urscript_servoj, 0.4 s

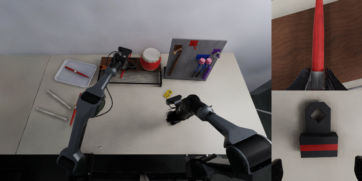R joints 23 90 -45 1 51 -3, 226 -212 73, -1 0 -100, 42 -91 -1, 82. L joints -23 145 -130 9 51 -9, 577 95 80, 51 -4 -86, -28 -95 -12, 13. Camera 0 0 850, 45 3 -89, 2 -100 -2
servoj([0.3991, 1.5691, -0.7837, 0.0111, 0.8822, -0.0486]) # right
rq_move(34) # right
servoj([-0.3959, 2.5269, -2.2637, 0.1596, 0.8904, -0.1555]) # left
rq_move(220) # left

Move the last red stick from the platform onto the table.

rq_move(35) # right
servoj([-0.3259, 2.2276, -1.9130, -0.0390, 0.9217, 0.3556]) # left
rq_move(255) # left
